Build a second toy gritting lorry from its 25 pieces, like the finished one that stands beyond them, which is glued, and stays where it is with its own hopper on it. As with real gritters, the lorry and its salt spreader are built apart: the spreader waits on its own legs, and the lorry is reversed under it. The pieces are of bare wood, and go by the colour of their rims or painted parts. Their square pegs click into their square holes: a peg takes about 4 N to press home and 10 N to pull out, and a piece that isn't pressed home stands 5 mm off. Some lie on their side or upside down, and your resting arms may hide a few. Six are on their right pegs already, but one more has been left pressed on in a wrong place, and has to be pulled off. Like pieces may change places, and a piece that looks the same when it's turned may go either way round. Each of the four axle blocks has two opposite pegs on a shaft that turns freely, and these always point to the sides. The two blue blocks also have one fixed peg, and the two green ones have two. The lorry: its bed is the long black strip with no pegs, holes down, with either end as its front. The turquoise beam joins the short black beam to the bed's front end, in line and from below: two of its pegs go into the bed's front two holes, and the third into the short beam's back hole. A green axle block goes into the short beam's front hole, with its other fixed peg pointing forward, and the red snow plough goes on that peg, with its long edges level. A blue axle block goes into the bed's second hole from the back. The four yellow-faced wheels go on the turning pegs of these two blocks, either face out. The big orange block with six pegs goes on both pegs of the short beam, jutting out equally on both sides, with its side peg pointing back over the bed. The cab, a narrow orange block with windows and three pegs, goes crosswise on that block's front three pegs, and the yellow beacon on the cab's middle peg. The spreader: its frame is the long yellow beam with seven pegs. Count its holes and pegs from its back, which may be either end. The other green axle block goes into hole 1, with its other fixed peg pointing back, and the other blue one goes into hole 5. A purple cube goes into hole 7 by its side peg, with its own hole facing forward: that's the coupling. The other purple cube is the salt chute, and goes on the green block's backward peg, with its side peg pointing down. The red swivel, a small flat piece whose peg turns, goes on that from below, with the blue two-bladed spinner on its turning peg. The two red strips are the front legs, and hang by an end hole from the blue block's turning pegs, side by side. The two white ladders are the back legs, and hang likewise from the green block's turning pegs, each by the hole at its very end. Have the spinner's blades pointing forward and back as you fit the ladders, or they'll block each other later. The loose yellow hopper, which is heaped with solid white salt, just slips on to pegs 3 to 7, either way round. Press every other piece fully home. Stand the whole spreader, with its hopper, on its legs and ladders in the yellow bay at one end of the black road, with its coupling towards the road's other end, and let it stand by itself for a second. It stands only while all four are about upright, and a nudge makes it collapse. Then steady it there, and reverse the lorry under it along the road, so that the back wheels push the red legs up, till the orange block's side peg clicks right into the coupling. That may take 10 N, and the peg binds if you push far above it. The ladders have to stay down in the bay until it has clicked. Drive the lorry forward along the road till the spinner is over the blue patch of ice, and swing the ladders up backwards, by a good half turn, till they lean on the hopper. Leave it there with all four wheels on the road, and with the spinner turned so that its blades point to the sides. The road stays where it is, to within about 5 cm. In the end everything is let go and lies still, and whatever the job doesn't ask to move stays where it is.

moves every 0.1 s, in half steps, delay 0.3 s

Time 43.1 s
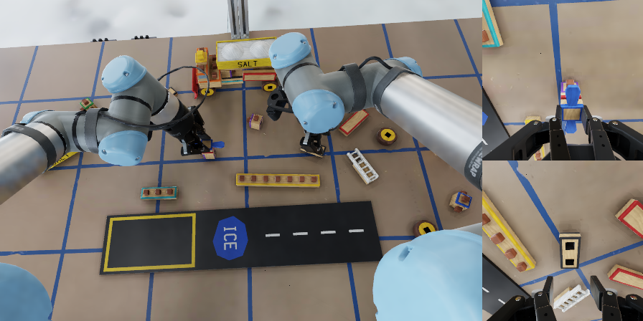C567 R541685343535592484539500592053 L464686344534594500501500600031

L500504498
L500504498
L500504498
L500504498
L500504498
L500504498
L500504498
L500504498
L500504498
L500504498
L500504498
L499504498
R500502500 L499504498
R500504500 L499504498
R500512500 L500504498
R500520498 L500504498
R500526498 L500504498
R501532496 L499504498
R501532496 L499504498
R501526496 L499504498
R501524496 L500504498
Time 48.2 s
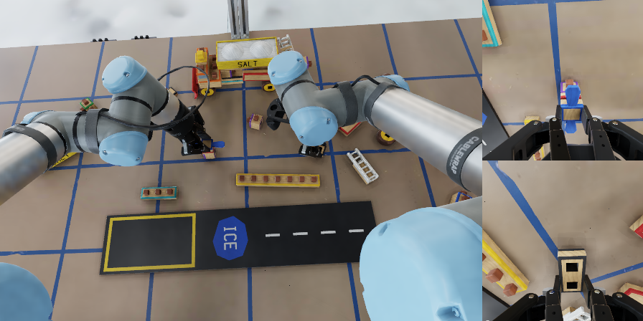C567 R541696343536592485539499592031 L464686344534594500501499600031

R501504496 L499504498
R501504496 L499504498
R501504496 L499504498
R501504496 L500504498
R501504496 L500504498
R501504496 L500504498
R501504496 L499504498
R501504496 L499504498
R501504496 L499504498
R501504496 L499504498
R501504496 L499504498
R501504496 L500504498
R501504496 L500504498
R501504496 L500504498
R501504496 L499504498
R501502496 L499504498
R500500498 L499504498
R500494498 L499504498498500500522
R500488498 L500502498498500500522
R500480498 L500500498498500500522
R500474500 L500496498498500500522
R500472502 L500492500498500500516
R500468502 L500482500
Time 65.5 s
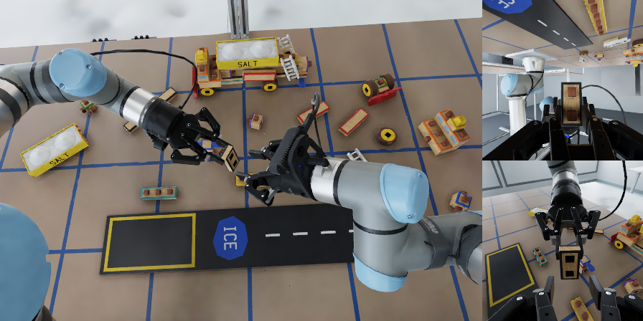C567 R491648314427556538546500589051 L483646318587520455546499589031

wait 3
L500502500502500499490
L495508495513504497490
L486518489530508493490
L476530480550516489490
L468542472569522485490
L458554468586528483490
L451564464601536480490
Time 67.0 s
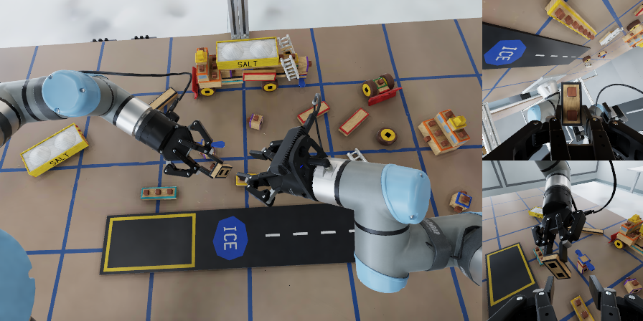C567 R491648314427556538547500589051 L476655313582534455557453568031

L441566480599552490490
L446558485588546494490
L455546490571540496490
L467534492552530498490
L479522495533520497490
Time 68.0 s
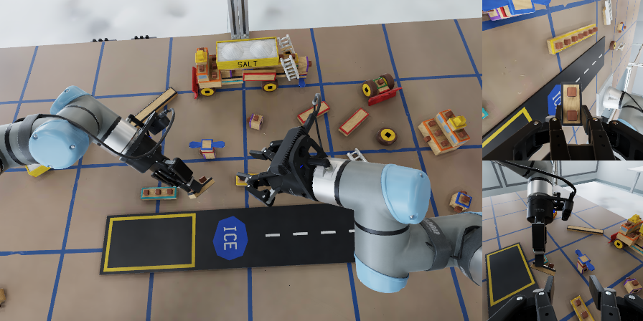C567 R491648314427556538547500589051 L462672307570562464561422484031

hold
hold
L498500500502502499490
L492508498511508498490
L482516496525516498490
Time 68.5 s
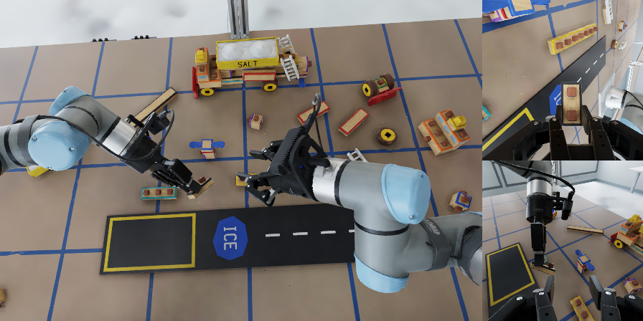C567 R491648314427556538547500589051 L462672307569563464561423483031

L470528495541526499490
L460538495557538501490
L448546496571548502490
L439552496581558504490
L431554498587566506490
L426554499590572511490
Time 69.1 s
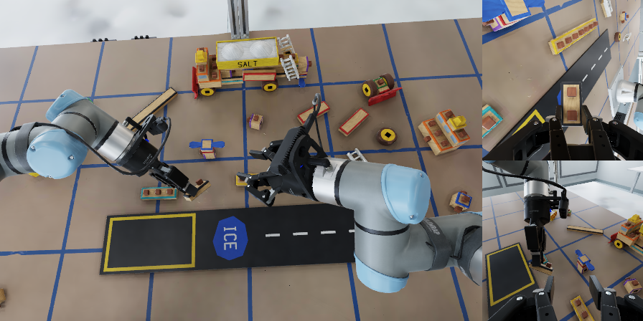C567 R491648314427556538547500589051 L459675307566568468558427464031

L422550500589574514490
L422544500586576518490
L424538501581574521490
L428532502573568521490
L436524502563560521490
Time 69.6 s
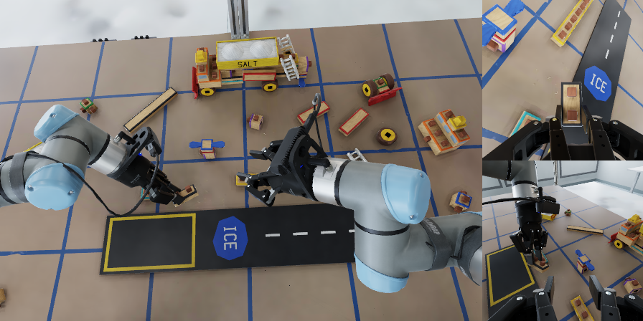C567 R491648314427556538547500589051 L449683306554582481540455420031

L446518502551550520490
L461512501536538514490
L475508500522524511490
L485504501513514507490
L492502500505506503490
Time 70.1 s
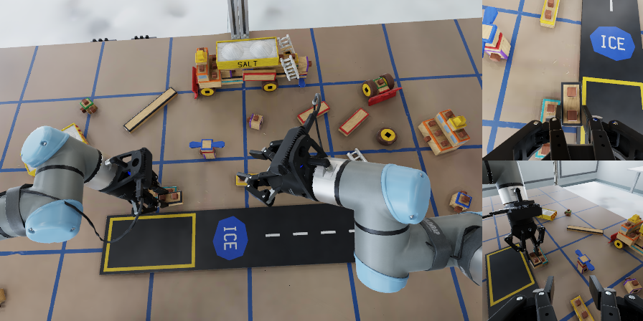C567 R491648314427556538547500589051 L438687306541591497511492401031

L496502501
hold
hold
hold
hold
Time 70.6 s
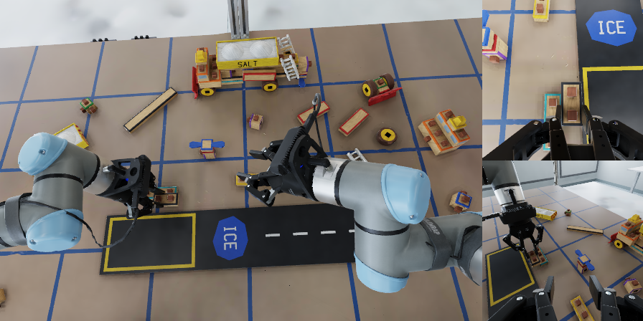C567 R491648314427556538547500589051 L436688306538593501503499400031

L509504514
L525510545
L533512561
L531510554
L523508540
L515504524
L507502512
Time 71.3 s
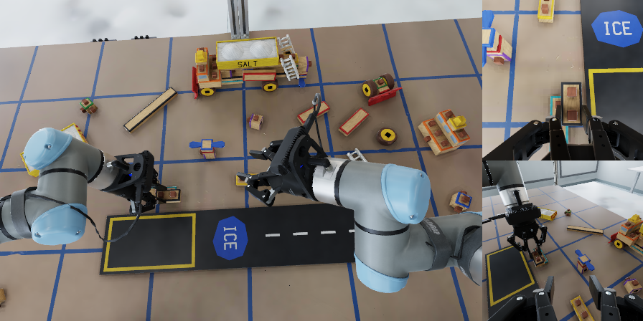C567 R491648314427556538547500589051 L438689310538593500503499400031

L505500505
L503500503
hold
hold
hold
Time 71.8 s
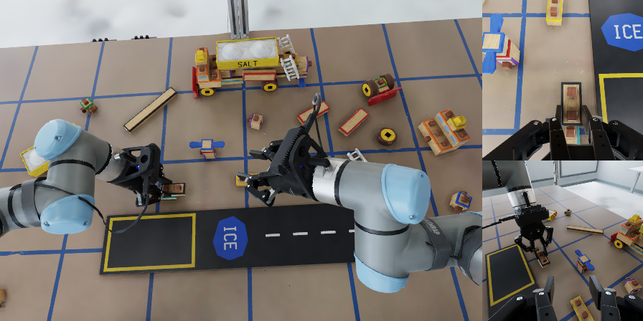C567 R491648314427556538547500589051 L440690314538593500503499400031

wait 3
L500502500502500499490
L500504500
L498504500
L498506500
L498508500
L499508498
L500508498
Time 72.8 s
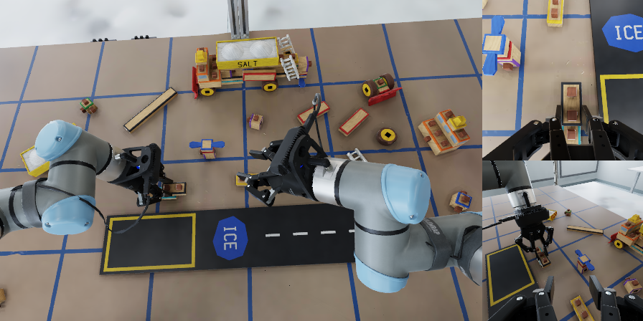C567 R491648314427556538547500589051 L440690314538592501503500400031

L500508498
L500508500
L500508500
L500506500
L500504498
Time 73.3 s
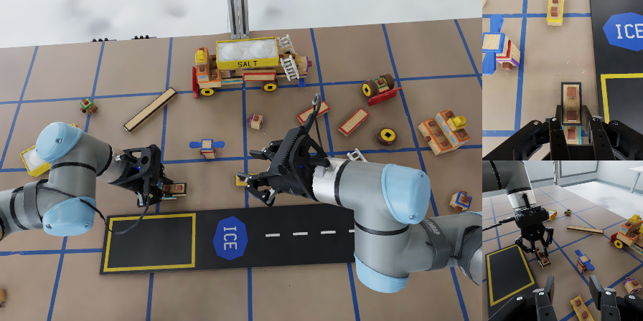C567 R491648314427556538547500589051 L440691314538592502503501400031

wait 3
L500504500
L500504500
L500506500
L500506500
L500508500
L500508500
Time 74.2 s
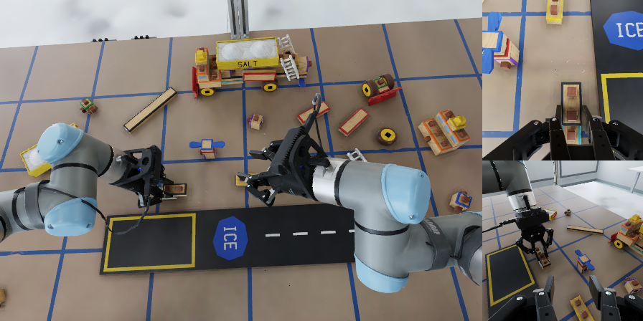C567 R491648314427556538547500589051 L440692314538592502503500400031

L498508500
L498508500
L498506500
L500508500
L500506500
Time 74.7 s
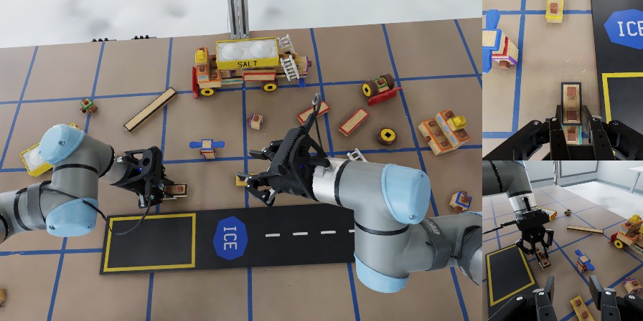C567 R491648314427556538547500589051 L440693314538592502503500400031

L500504500
hold
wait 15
L498502500500500498522
L498502500500500498522
L498498500500500498522
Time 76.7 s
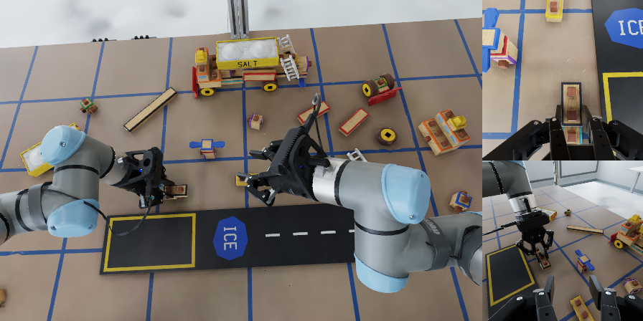C567 R491648314427556538547500589051 L440694314539592502503501400031

L498494500500500500522
L500482500500500500516
L500472500
L500462502
L500458502
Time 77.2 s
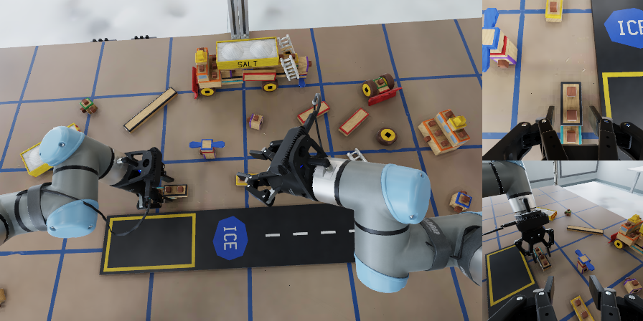C567 R491648314427556538547500589051 L440694314539592502503500400053

L500460502
L500462502
L500470502
L500476502
L500482502
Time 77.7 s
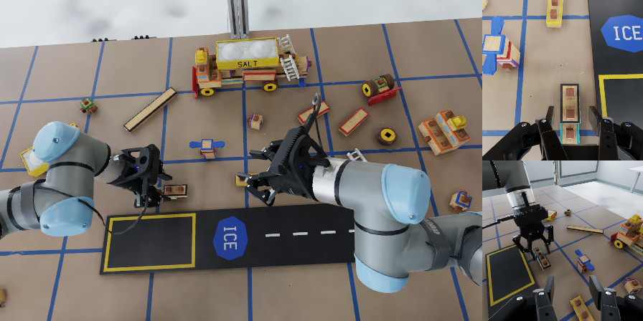C567 R491648314427556538547500589051 L440690314539592501503500400053

L500488502
L500492502
L500494502
L500494502
L500496502
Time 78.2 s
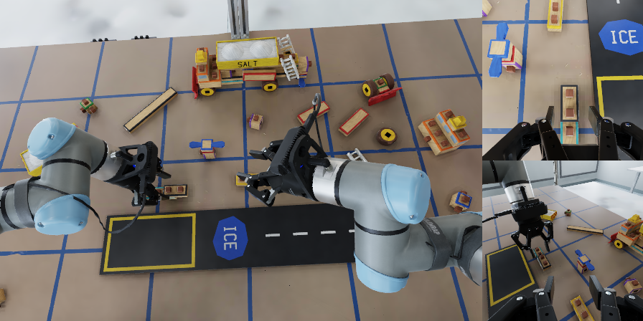C567 R491648314427556538547500589051 L440686314539592501503500400053

hold
hold
hold
hold
hold
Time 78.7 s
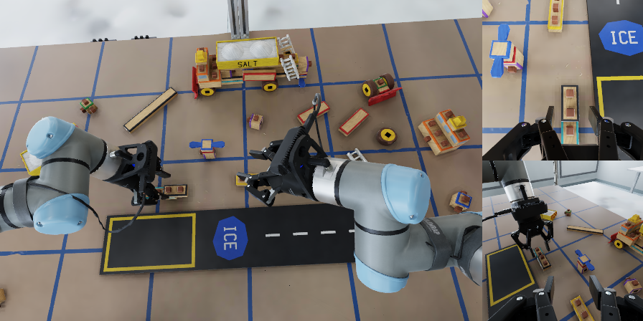C567 R491648314427556538547500589051 L440686314539592502503501400053

L498500508
L491498531495494503500
L481496563492486508500
L470496604487476513500
L461494643483466519500
L455494678480456524500
L452496707479448528500
L452500725481442530500
L456506734482438533500
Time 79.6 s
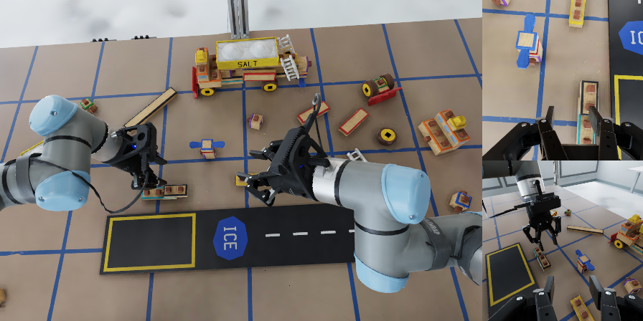C567 R491648314427556538547500589051 L437684323535594501510497401053

L462510735484436533500
L468516727488436534500
L475520712490438533500
L483522689495442532500
L489524662496448528500
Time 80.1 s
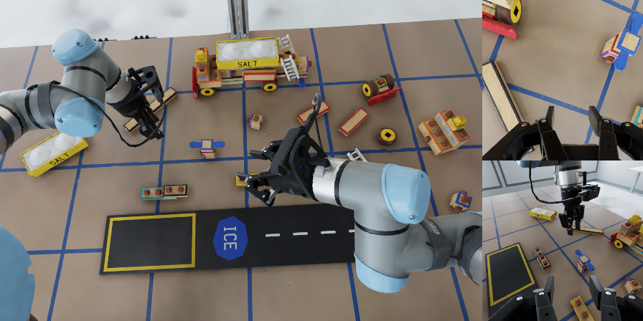C567 R491648314427556538547500589051 L430684355521598499538491408053

L495522628499456522500
L497518592500468516500
L499514557500478510500
L499510533501488506500
L500508516500494502500
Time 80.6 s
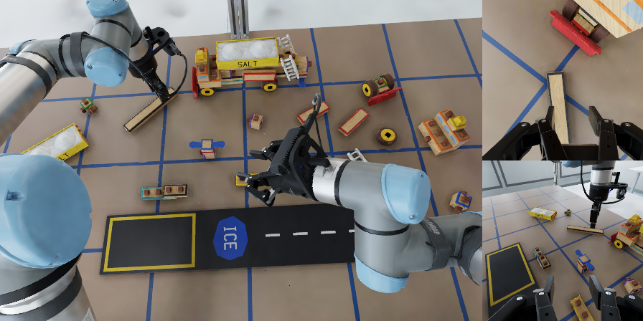C567 R491648314427556538547500589051 L427686387504600500567497426053

L501508506
L500506502
L500506500
L500506500
L500504500
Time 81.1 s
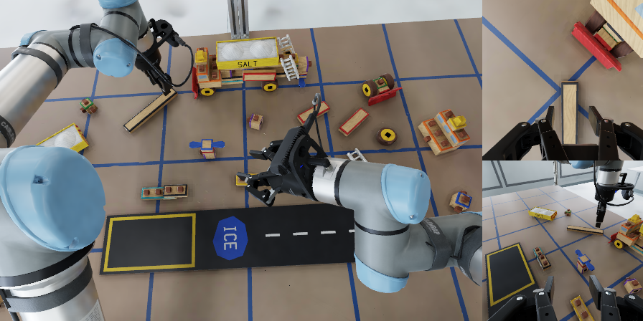C567 R491648314427556538547500589051 L427687392500600500572500431053

hold
hold
hold
hold
hold
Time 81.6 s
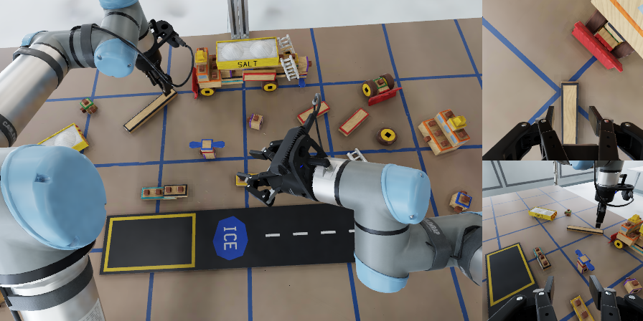C567 R491648314427556538547500589051 L427688392500600500572500431053

L498502500
L498504500
L500510500
L500518500
L500524500
L500528498
L500528498
L500522498
L500522500
L500520500
L500520500
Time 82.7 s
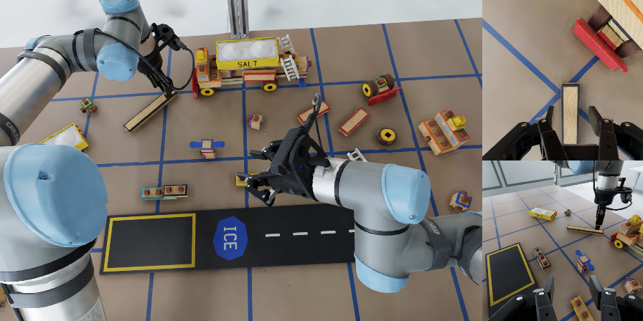C567 R491648314427556538547500589051 L427691392500600500572500431053

L500520500
L500518500
L500518500
L500516500
L500514500
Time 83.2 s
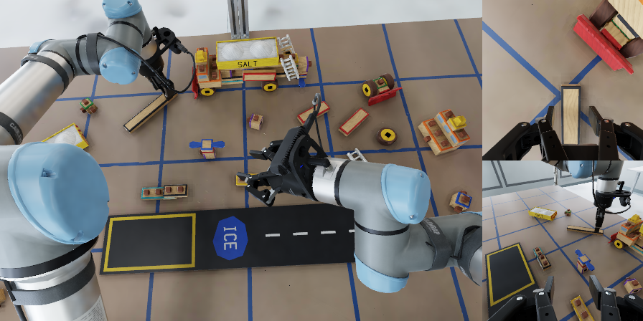C567 R491648314427556538547500589051 L427694392500600500572500431053

L500514498
L500512498
L500512498
L500512500
L500510500
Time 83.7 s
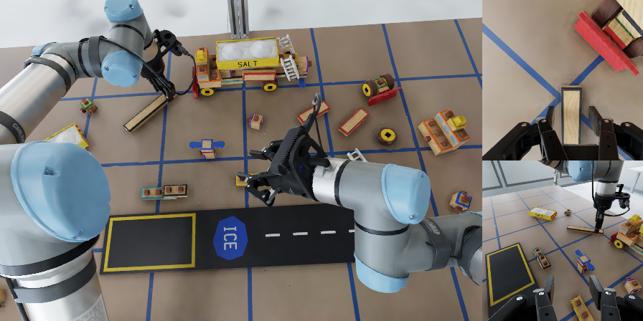C567 R491648314427556538547500589051 L427696392500600500572500431053

L500510500
L500510500
L500510500
L500510500
L500510500
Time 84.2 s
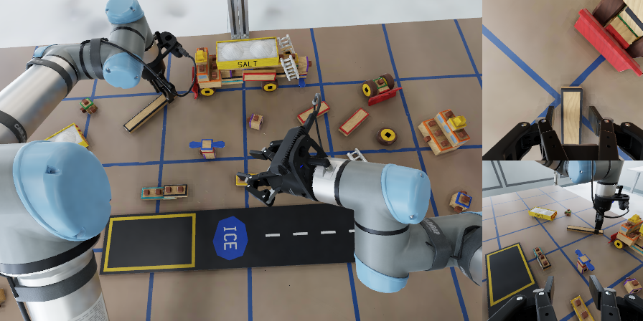C567 R491648314427556538547500589051 L427697392500600500572500431053

L500510498
L500510498
L500508498500500502460
L500506500500500502460
L500504500500500502460
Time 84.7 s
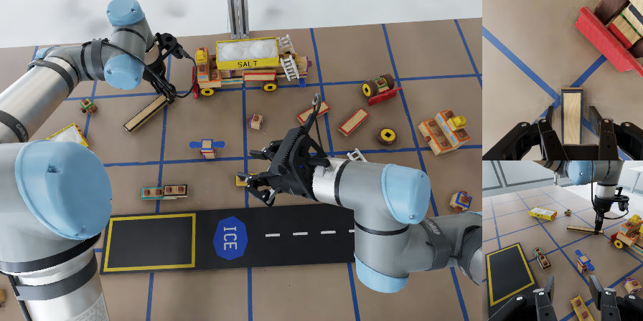C567 R491648314427556538547500589051 L427699392500600500572500431053

hold
L502500500500500500463
L502500500500500500469
L502500500500500500469
L500500500500500500469
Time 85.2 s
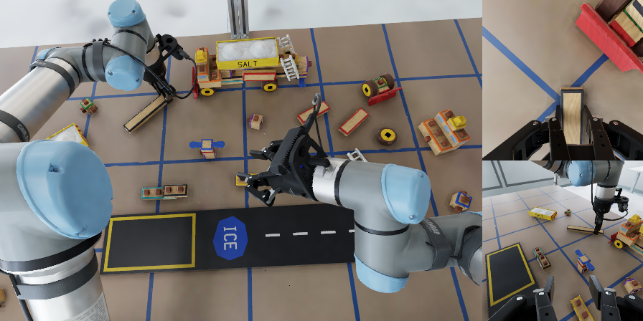C567 R491648314427556538547500589051 L427699392500600500572500431032

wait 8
L500498500
L500496500
L500488500
L500482500
L500470500
L500460502
L500458502
L501458502
L501464502
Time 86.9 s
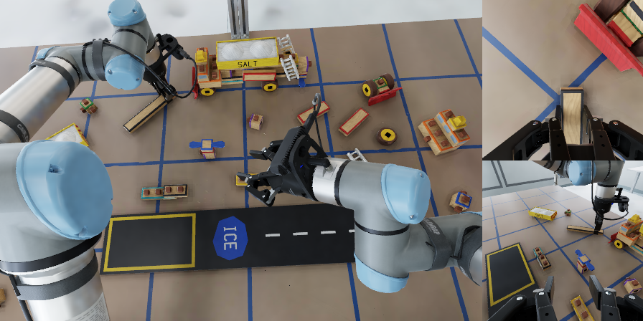C567 R491648314427556538547500589051 L427698392500600499572499431032

L501470502
L501478502
L501484502
L501490502
L501492502
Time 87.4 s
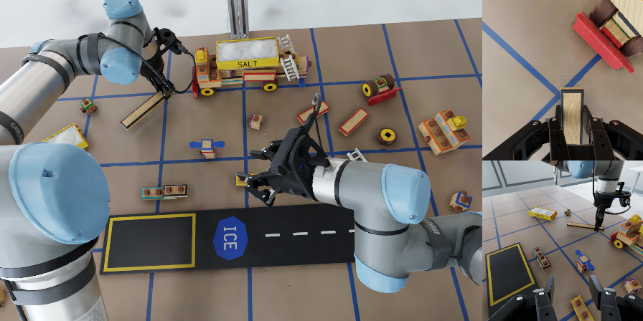C567 R491648314427556538547500589051 L427694392500600499572499431032

L501494502
L501494502
hold
hold
hold
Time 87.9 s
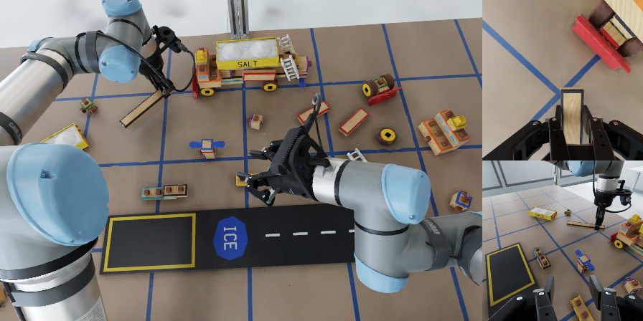C567 R491648314427556538547500589051 L427692392500600499572500431032

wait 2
L497500493500502500490
L496496472500512500490
L495490441500524500490
L494482404500538500490
L492478367500552500490
L490476329500564500490
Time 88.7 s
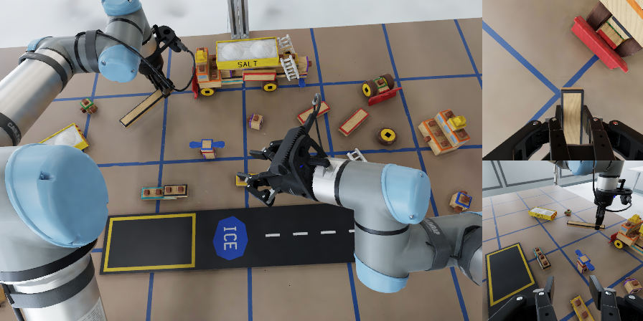C567 R491648314427556538547500589051 L427692392500600500572500430032

L491478299500574500490
L493484275500580500490
L494492262500580500490
L495500263500578500490
L499506276500570500490
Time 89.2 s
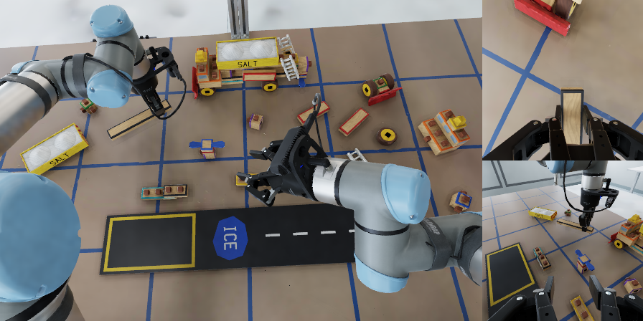C567 R491648314427556538547500589051 L426688371500600500549500413032

L500510307500560500490
L499510352500544500490
L498508401500530500490
L499506442500516500490
L499504471500508500490
